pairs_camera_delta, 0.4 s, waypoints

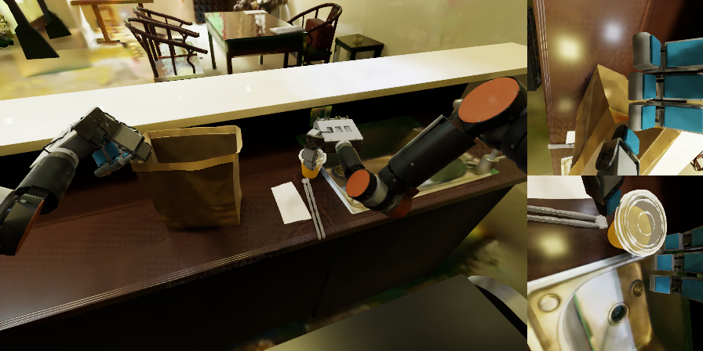R 172 -56 814, 0 71 71, -55 59 -59, 69, tips -99 -50 144, -126 -150 145, -87 -149 140, -57 -160 136. L -267 -40 556, 48 55 69, -71 -22 67, 0, tips -102 77 127, -76 78 102, -50 90 94, -25 104 83. Base. Head -18 42. Camera 583, 0 -74 -67

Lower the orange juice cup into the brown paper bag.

R: position x=-56 y=-53 z=-48 rotation rx=+0.6 ry=-2.0 rz=-1.2 grip=-2 index index_x=+0 index_y=+0 index_z=+0 middle middle_x=+0 middle_y=-1 middle_z=+0 ring ring_x=+0 ring_y=+0 ring_z=+0 | L: position x=+0 y=+0 z=+0 rotation rx=+0.0 ry=+0.1 rz=-0.1 thumb thumb_x=+0 thumb_y=+0 thumb_z=+0 index index_x=+0 index_y=+0 index_z=+1 middle middle_x=+0 middle_y=+0 middle_z=+0 ring ring_x=+0 ring_y=+0 ring_z=+0 | base forward=+0 left=+0 turn_left=+0.0 | head pan=+0.1 tilt=-0.1
